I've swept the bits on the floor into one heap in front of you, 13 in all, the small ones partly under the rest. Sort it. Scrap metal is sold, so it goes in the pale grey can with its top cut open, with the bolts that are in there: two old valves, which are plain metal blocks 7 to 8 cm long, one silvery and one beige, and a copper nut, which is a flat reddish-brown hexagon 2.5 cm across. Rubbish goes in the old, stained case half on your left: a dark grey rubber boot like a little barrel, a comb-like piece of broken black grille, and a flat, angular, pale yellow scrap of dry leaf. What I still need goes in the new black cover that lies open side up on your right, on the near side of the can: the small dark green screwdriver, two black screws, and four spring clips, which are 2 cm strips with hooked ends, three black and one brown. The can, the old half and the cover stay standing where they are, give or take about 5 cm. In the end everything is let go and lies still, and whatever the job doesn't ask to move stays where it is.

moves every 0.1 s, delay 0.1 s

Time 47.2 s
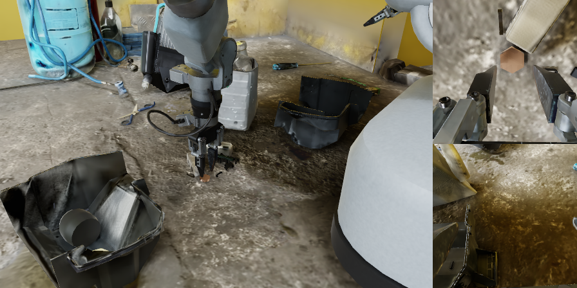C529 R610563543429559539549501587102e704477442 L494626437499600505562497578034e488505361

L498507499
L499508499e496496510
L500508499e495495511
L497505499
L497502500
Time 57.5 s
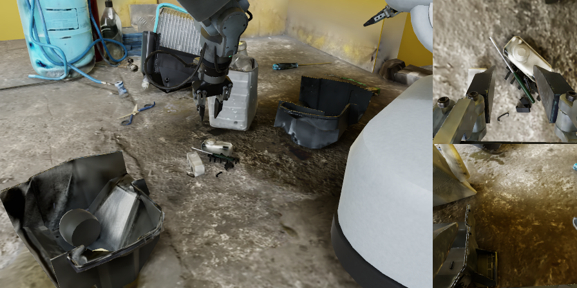C529 R610563543429559539549501587102e704477442 L493605459490592538592494539035e478491362

L490514482500504503500
L492512484
L494510485499501501500
L494508487e497494498
L496506490e497494499
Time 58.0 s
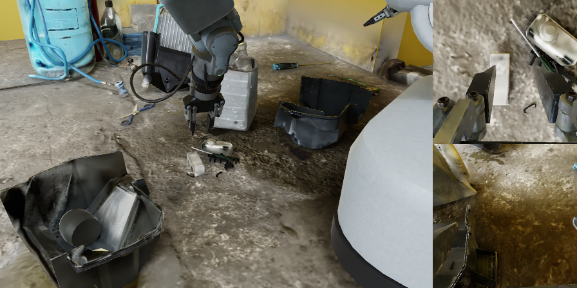C529 R610563543429559539549501587102e704477442 L489610452489592538594497535035e477489358

L495504492500501500500
L494504493
L494504493500501501500
L496503496
L498503496
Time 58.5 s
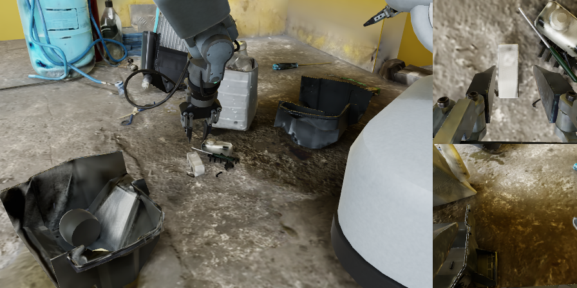C529 R610563543429559539549501587102e704477442 L487612449489592539594497533035e477488357

L498502496
L498502496
L499502497
L500501498
L500501498
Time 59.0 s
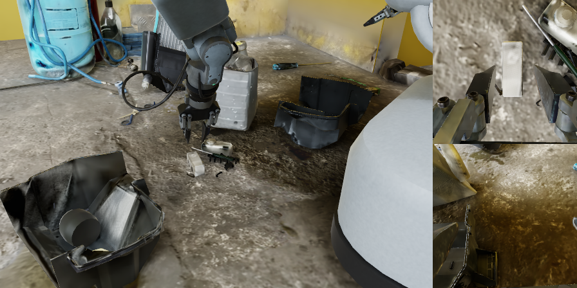C529 R610563543429559539549501587102e704477442 L486612449489592539594497533035e477488356

L500501498
hold
hold
hold
L501513500500500500512
L501522500500499500512
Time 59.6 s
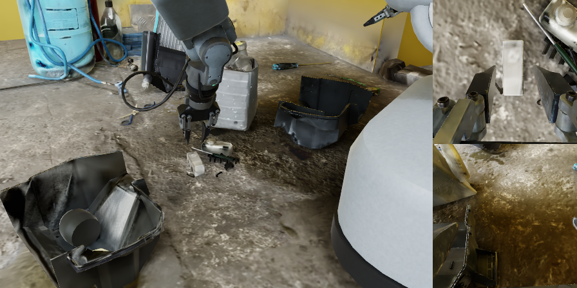C529 R610563543429559539549501587102e704477442 L486614449489591539594497533038e477489357

L501525498499499500509
L499520499
L499515500
L500512500
L500510500
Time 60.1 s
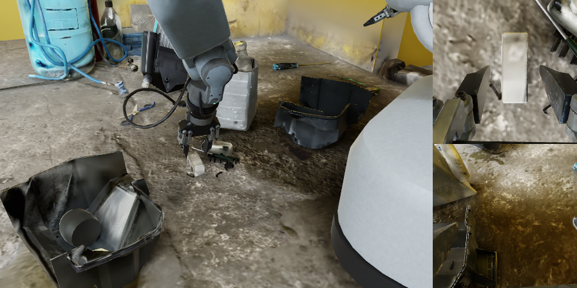C529 R610563543429559539549501587102e704477442 L486623448489592538594497534047e479493360

L500509500
L500508501
L500508501
L500507501
L500505500e504505499
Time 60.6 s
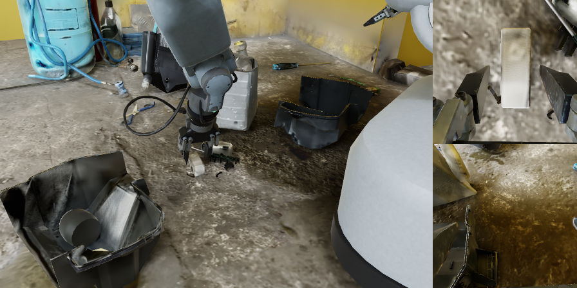C529 R610563543429559539549501587102e704477442 L486627448488592538594497534047e480495361

L501503500
hold
hold
hold
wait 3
L500500501500500500460
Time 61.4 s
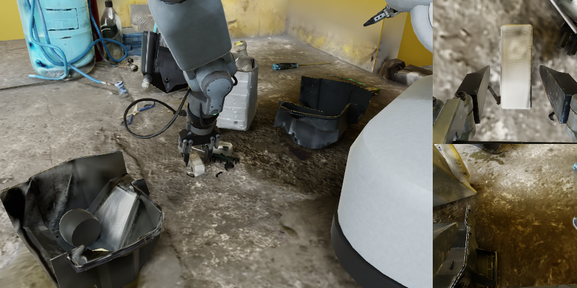C529 R610563543429559539549501587102e704477442 L486628448488592538594497534047e481496361

L500500501500500500460
L500500500500500500463
L500500500500500500475
L500500500500500500475
L500500500500500500475
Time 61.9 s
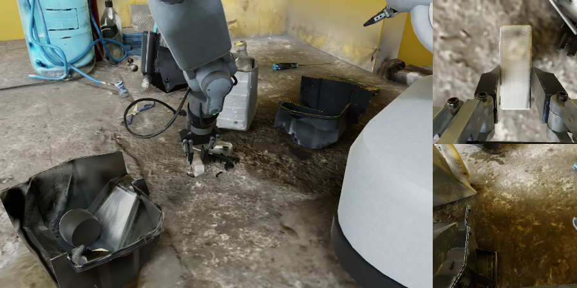C529 R610563543429559539549501587102e704477442 L486628448488592538594497534026e480495361

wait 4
L500486501
L500472501
L501453512
L504444521502499501490
L509441531502498501490
L512445534502497501490
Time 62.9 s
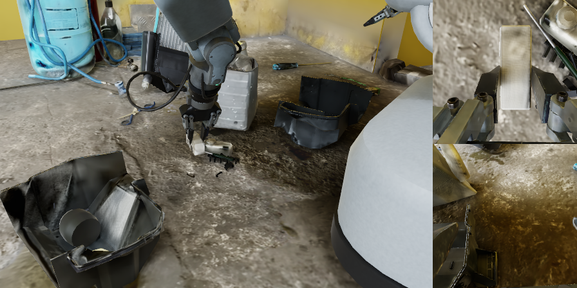C529 R610563543429559539549501587102e704477442 L487611451487592537593499536026e478490359

L511448540502497502490
L513451543502497502490
L513454547502497502490
L513456547502496503490
L512460548502496503490
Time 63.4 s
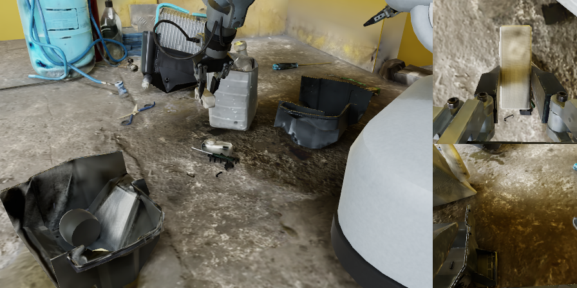C529 R610563543429559539549501587102e704477442 L494586471480591536590503544026e476488371

L513464548502497502490
L508472542502497502490e501491542
L505478536501497502490e501489538
L502483533500498503490
L504485535501498502490
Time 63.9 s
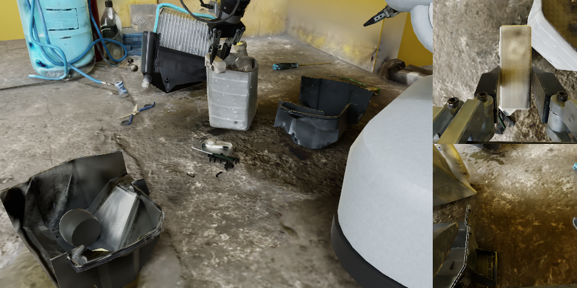C529 R610563543429559539549501587102e704477442 L500575488476590536588504547026e478487388

L505487536
L504490536
L503497536e511491536
L501502536e513491536
L497502522
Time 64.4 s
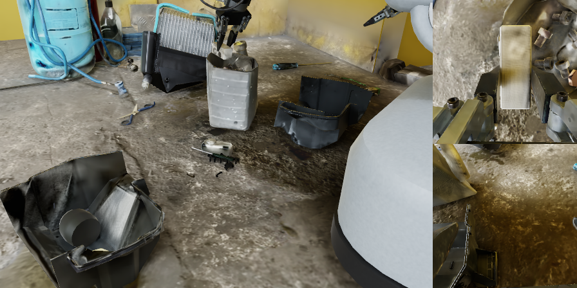C529 R610563543429559539549501587102e704477442 L504572506476590537587504548026e483486404

L495509514
L496515513
L499517514
L499512507
L497510502e503497508
